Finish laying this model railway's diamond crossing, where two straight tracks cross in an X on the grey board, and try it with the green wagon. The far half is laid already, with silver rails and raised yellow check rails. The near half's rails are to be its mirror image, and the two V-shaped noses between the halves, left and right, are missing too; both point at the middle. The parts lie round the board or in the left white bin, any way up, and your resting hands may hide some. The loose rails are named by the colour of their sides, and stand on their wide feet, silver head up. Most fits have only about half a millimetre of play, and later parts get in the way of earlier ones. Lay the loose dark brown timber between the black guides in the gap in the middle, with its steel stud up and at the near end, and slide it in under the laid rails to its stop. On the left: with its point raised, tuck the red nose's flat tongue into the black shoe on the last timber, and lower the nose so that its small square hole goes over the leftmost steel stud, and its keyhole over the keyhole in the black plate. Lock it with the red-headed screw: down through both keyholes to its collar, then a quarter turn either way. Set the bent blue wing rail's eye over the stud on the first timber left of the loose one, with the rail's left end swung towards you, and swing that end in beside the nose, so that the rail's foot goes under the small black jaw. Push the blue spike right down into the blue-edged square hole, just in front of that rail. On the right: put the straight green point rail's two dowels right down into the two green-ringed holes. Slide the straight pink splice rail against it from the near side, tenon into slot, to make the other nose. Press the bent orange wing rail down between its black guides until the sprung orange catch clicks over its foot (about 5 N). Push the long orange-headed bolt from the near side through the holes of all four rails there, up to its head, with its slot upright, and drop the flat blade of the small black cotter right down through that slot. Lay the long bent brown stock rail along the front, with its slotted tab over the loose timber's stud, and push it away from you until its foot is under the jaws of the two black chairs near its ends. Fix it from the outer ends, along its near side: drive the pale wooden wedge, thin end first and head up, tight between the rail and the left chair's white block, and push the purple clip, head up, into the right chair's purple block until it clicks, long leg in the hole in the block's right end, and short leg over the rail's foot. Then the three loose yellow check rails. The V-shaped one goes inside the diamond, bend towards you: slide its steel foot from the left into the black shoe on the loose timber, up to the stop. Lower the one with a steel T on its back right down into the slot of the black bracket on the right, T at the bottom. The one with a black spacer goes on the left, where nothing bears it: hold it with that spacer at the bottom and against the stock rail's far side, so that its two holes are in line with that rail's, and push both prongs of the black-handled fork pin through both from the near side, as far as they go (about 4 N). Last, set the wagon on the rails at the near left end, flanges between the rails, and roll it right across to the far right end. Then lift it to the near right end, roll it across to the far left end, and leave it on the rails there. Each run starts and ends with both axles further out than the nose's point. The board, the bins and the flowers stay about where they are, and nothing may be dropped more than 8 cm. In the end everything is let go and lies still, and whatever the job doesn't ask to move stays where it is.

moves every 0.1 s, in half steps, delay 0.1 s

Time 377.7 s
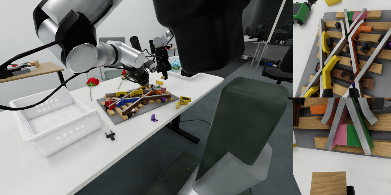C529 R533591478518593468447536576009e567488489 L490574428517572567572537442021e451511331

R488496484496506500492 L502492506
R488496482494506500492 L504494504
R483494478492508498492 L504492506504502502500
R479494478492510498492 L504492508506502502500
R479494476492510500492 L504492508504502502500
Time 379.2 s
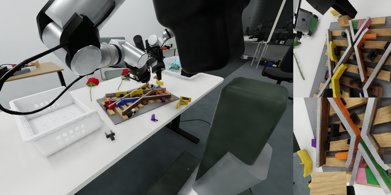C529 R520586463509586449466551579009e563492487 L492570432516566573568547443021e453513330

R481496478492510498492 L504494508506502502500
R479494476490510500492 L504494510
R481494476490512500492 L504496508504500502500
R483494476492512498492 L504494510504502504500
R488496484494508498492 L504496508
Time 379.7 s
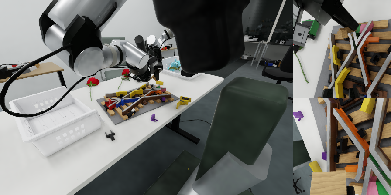C529 R516585458504581442474557578009e562494485 L493569434515564575566550444021e454514330

R486496484494508500492 L502498508504500502500
R486496482492510500492 L502498508e512508498
R486496480492508500492 L504500508502502500500
R488496484494508500492 L502498510504502500500
R488496486494508500492 L502498510
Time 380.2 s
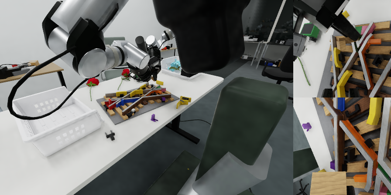C529 R512583454499578437480562576009e562496485 L493568435515562577564553445021e455515331

R490496486494508500492 L504498508502500502500
R490498486494506498492 L502498506
R492500490 L502500504
R492498490496504500492 L502500504502500502500
R492496492496506500492 L502500506
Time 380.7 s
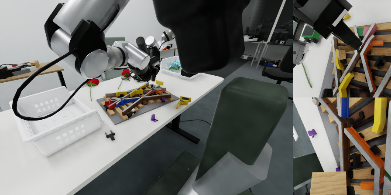C529 R509583451497575434484565574009e561497484 L494568437515561578564554445021e456516331

R494498492496506500492 L502500506502502500500
R494498492496506500492 L502498506
R494498492496506500492 L502498506502500502500
R494498490 L502500504
R496498490496504500492 L502500504
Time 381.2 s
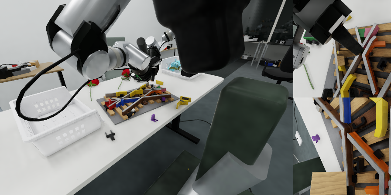C529 R508582450493573432488567573009e562497483 L494568438515560579563556446021e456516332

R494498490 L500500504502500500500
R494500492496504500492 L502498506
R494498494496504500492 L502498506
R496500494496504500492 L502498506502502502500
R494498492496504500492 L500498504
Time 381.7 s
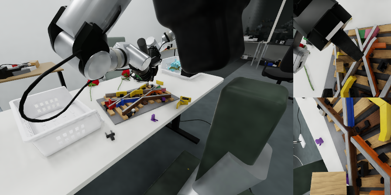C529 R507581448491571430490569571009e562498483 L495568438515559579562556446021e457517332

R494498492496504500492 L502498504
R494498494498506500492 L502498506
R498500496 L502498506
hold
hold
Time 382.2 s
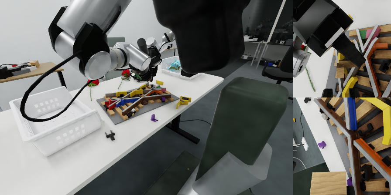C529 R505581446489569429492571570009e562499483 L495568439515559579562557446021e457517333

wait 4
L500506506502498500500
L502510512
L504510514
L502506514500498498500
L502506512
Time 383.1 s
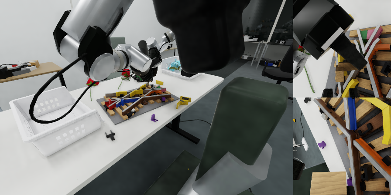C529 R506581446489569429492571570009e562499483 L495570441514559580562557447021e459518334

L502506510
L502506510
L502504510502498498500
L502504510
L502504508
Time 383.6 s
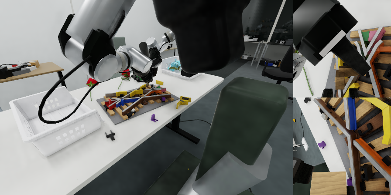C529 R506581446489569429492571570009e562499483 L496572444514558580563557448021e460520336

L500502506
L500500506
L500502508
L500502508
L500502508
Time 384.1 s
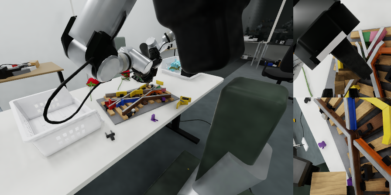C529 R506581446489569429492571570009e562499483 L496573445513558580564557448021e461521338

L502504508
L502504508
L502502506
L502502506
L502502506
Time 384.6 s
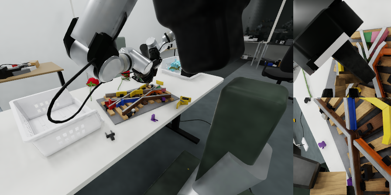C529 R506581446489569429492571570009e562499483 L496574447513558580564557448021e462521339

L502500504500500500479
L502500502500500500479
L502500500500500500489
L500500500500500500489
L500500500500500500489
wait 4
R498500500500500500514
R498500500500500500511
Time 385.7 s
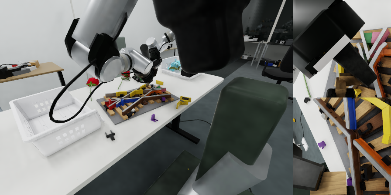C529 R506581446489569429492571570010e562499483 L496574447513558580564557448012e462521340

R498500500500500500507
hold
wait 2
R502492508
R504484518
R505480524
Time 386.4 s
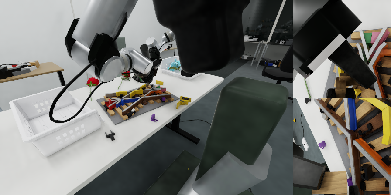C529 R506580447489569429493571570019e562498483 L496574447513558580564557448012e462521340

R503482522
R502480520
R505480522
R505480524
R504482520
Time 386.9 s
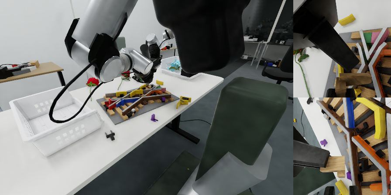C529 R506575452489569429493571570019e564495485 L496574447513558580564557448012e462522339

R502490512 L498502494500494496490
R502496504 L494504486498486494490
L493508476494480490490
L495508474492478488490
L495508474494480490490
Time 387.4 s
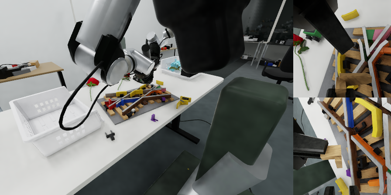C529 R507574454489569429493571570019e564494486 L495575444507560580572552454011e466523336

L493506474496480490490
L493508472494478490490
L493508472494478490490
L498504482496488492490
L496506480496488494490
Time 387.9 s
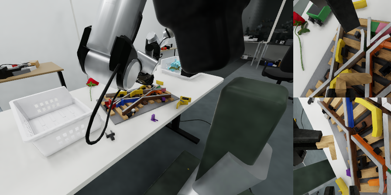C529 R507573454489569429492571570019e564494486 L493577438498563577583544465011e474525329

L491506476496482492490
L493508470494480490490
L496506480496486492490
L496506480496486494490
L493506474496482492490
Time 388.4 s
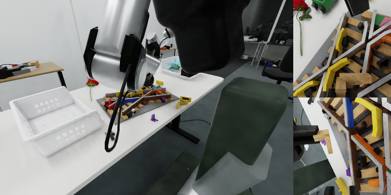C529 R507573454489569429492571570019e564494486 L491578433492567574589538476011e480525325

L495506470496482490490
L495506476496486492490
L493506478496486494490
L491506474494482492490
L493506470494482490490e538496481
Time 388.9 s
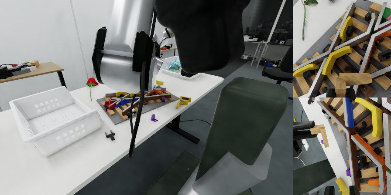C529 R507573454489569429492571570019e564494486 L489579427486570570594531488011e486525320

L495504478496486494490e534496483
L495508476496484492490
L493506472496482492490
L491508470494482492490
L495506476496484492490
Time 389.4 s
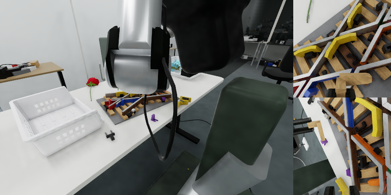C529 R507573454489569429492571570019e564494486 L487581421480574564597525502011e493524317

L493506476496484492490
L493506472496484492490
L491506472496482492490
L493506476496484492490
L493506476496484492490
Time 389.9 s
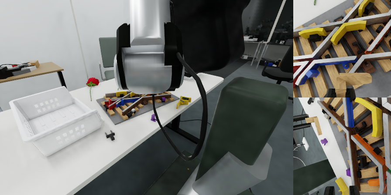C529 R507573454489569429492571570019e564494486 L484582414476578558597518516012e498522314

L493508474494482492490
L493508472494482492490
L495506478496486494490
L493506476496484492490
L491508474496482490490
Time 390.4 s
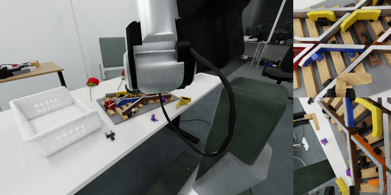C529 R507573454489569429492571570019e564494486 L483584408473582551595513529012e503521313

L491508472494480492490
L495506478496486494490
L496506480496486492490e496498496
L491508476496482490490e494498496
L489508474496480492490
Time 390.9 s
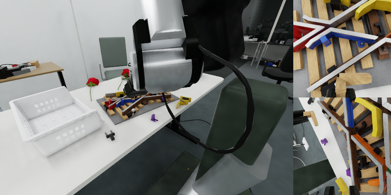C529 R507573454489569429492571570019e564494486 L481586402472586543590507543012e505520312

L494506480496486496490
L496508482496486494490
L493510478494480490490e494502500
L493510474494478490490e490502500
L489510476494480492490
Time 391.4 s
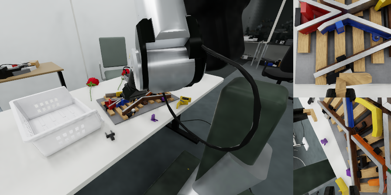C529 R507573454489569429492571570019e564494486 L479588397472590534581504558012e507520312

L489512474494478490490
L494510480494480490490
L494512480494478490490
L492514480494476488490e484506506
L494512482494480490490e474506503
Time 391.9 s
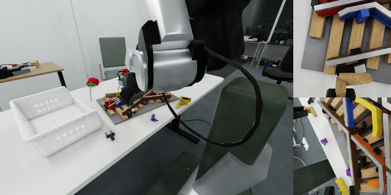C529 R507573454489569429492571570019e564494486 L476591391474594523568500573012e508521314

L490510488494484494490
L494512488496482492490
L494512490496480492490
L496508492496486494490e476504503
L498508500e464502497
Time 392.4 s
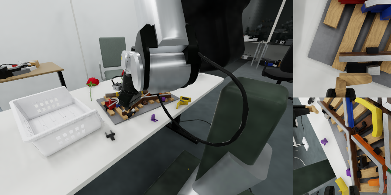C529 R507573454489569429492571570019e564494486 L475594387478597515554500584012e505523316

L494510502
L496512502
L498512502
L498510502
L498508502e478500499
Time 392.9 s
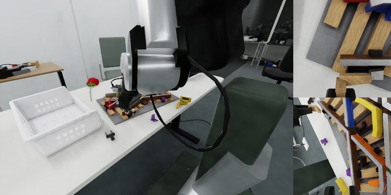C529 R507573454489569429492571570019e564494486 L474596388479597514554500584012e501524317

L498508504e476500499
L496508502
L498508502
L498508502
L498508502
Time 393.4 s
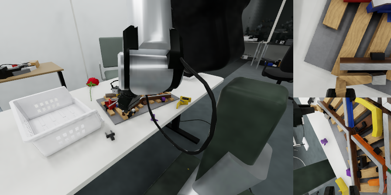C529 R507573454489569429492571570019e564494486 L473598388478597514554500584012e498524317

L498508502
L498508502e486500498
L498508502e484500500
L498506502
L500506502
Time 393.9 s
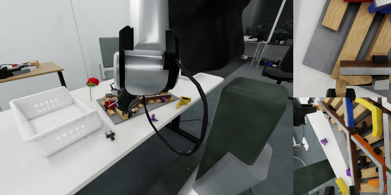C529 R507573454489569429492571570019e564494486 L473600389478597514553500585012e496524317

L500504502
hold
hold
hold
L502502502
L502502504
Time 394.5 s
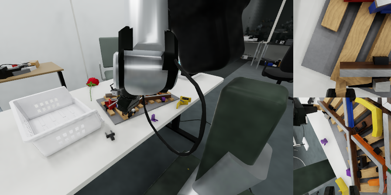C529 R507573454489569429492571570019e564494486 L472601389478597514554500584012e495524318

L502502506
L502502506
L502502506
L502500508
L502500506
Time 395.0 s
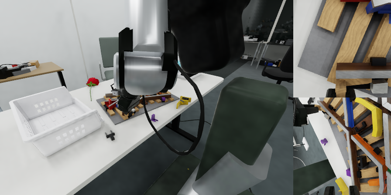C529 R507573454489569429492571570019e564494486 L473601390479597514554500584012e495525319

L504500504e490500500
L504500504e488500500
L500500504
L502502504
L504502504
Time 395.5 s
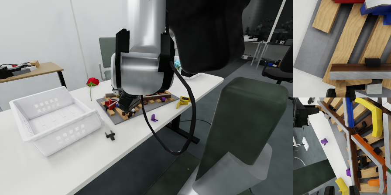C529 R507573454489569429492571570019e564494486 L473601392479597514554500584012e494525320

L504500504
hold
hold
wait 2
L500500500500500502514
L500500500500500500506
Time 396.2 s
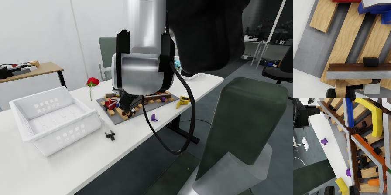C529 R507573454489569429492571570019e564494486 L474601392478597514554500584013e494525320

hold
hold
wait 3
L500500502
L502500504
L504500508
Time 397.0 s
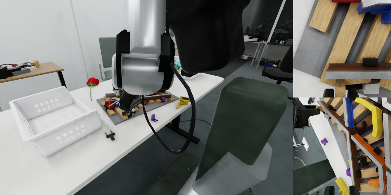C529 R507573454489569429492571570019e564494486 L474601392478597514554500584018e494526321

L506500510
L506500510
L508500508
L508500508e488500504
L508500508e484500504
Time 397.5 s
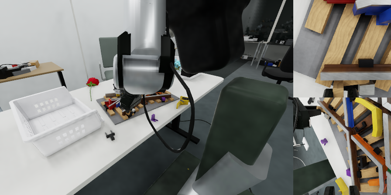C529 R507573454489569429492571570019e564494486 L475601394478597514553500584018e495526322

L504500508
L504500508
L506500508
L508500510
L506500506
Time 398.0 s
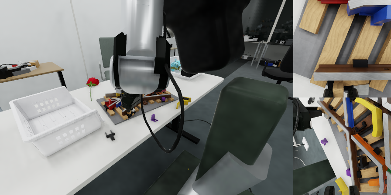C529 R507573454489569429492571570019e564494486 L476601396478597514554500584018e493527323

L504500506
L506500508e486500504
L506500506e484500502
L506500508
L506500508
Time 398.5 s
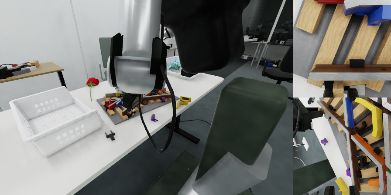C529 R507573454489569429492571570019e564494486 L476601397478597513554500584018e491527324

L506500508
L508500510
L510498512
L510498512
L510498514
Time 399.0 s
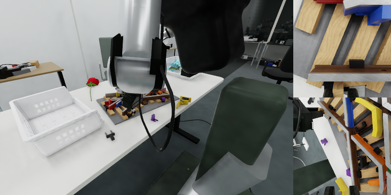C529 R507573454489569429492571570019e564494486 L476602397478597513553501585018e491527325

L512498516e488502506
L512498516e486500506
L512498516504504498500
L512498516
L512496514
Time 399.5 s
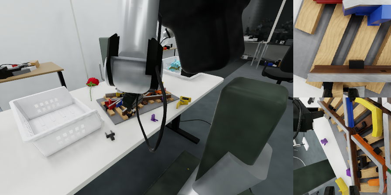C529 R507573454489569429492571570019e564494486 L476602397477597512553502585019e489527326

L512496514
L512496514
L512498514
L512498514
L512498514
L506498508
L502498502
L500498496502500500500
L496498492
L504474492
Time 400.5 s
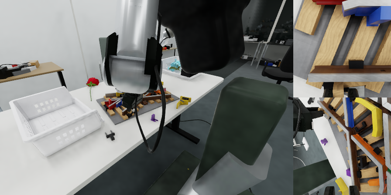C529 R507573454489569429492571570019e564494486 L476601397477596513554501584018e489527325

L510446492
L508462498
L504490498
L502500496
L502500498
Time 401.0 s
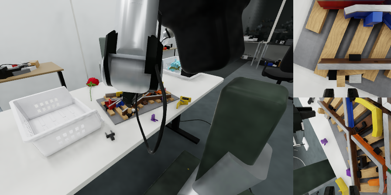C529 R507573454489569429492571570019e564494486 L477595396477596513554501584018e489526323

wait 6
R500502494502496502506 L492494496
R500506486504494504506 L482488492
R500506482506492504500 L474484491
R502506486504494502500 L480488492
R500506484506494504500 L486492494
R499510476508492506500 L488492494
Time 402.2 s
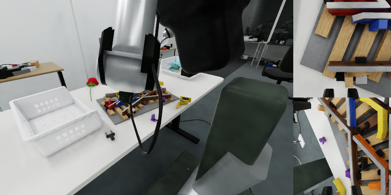C529 R507575451490572431487568573025e565494486 L473592394478597513554501584018e486525321

R501510472508490508500 L486492494
R503510472508490506500 L484492494
R503508474508492506500 L486494494
R501508474506492506500 L486494496
R501510474506492506500 L486494496
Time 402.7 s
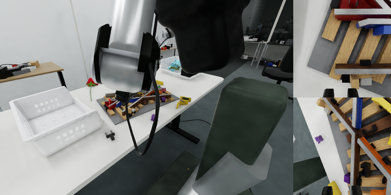C529 R507577445491577436477561576025e565493486 L470590393478597513554501584018e485524319

R501510472508490506500 L486492496
R499508468508490506500 L486492496
R499508468506490506500 L486492496
R499506476504492504500 L488494496
R499508476504494504500 L490494496
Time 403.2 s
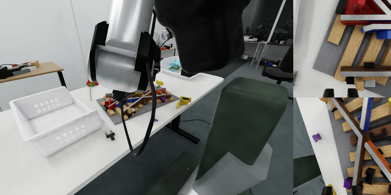C529 R507580438492580441468554578025e564494486 L468588392478597513554501584018e483523318

R499510472506492506500 L490494496
R501510468506492506500 L488494494
R499508468506492506500 L486494494
R499508468506490506500 L486494496
R499508470506492506500 L488494496
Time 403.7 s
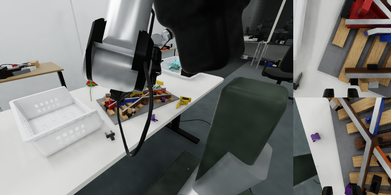C529 R507583432492584446461548579025e562494485 L465587390478597513554501584018e481522317

R499508470506492506500 L488494496
R501508470506490506500 L488494496
R499508468506492506500 L488494496
R499508468506492506500 L486496496
R499508466504490506500 L486496494
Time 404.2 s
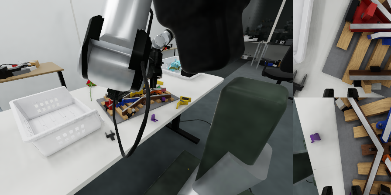C529 R507585426491587451454540579025e560495484 L463586389478597513554501584018e480521316

R499508468504492506500 L488494496
R501508468506492506500 L488494498
R501508468506490506500 L486494496
R501508466506490506500 L486494496
R501508468506492504500 L488494496
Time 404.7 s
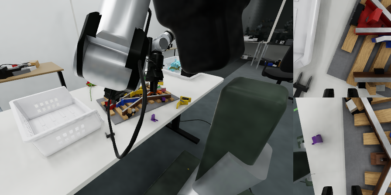C529 R507588419490589456446532578025e556498482 L460585388478597513554501584018e478520315

R501508466504490504500 L488494496
R501510468504492504500e496522482 L488494496
R503510468506492504500e496524482 L486494498
R503508466506492506500 L486496498
R503508464506490506500 L486494496
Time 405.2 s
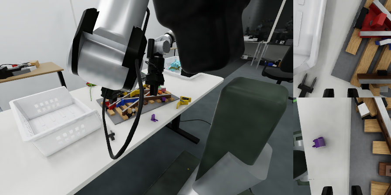C529 R507590413489591461439525576025e554502478 L457583387478597513554501584018e477519314

R505510464506490504500 L486494496
R503510464504492506500 L486494496
R503508470504492504500 L488496498
R505508472506492504500 L488496498
R501508470506492506500 L486496498
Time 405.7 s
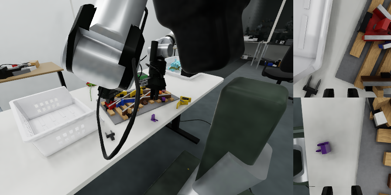C529 R507593406487593466433517572025e551506473 L454582386478597513554501584018e475518313

R503508468504492504500 L486496496
R503506472504492504500 L488496496
R501506478504494504500 L488496496
R503508478504494504500 L490496498
R502508480504494502500 L490496498
